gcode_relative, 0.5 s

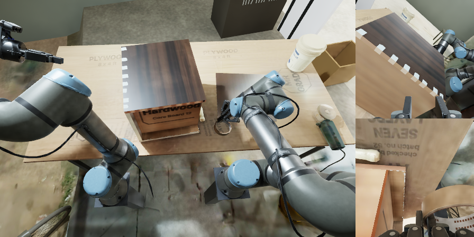R 270 -254 191, -16 59 -79, -97 -26 1, 8. L 410 413 481, 1 -92 -39, -72 -27 63, 33. Camera -162 -15 1014, 48 -3 -88, -6 -100 0

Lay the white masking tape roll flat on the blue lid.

T1 G91 G1 X16.8 Y0.8 Z120.3 A0.2 B0.2 C-3.4 S0.0
T2 G91 G1 X0.0 Y0.0 Z0.0 A0.0 B0.0 C0.0 S32.6
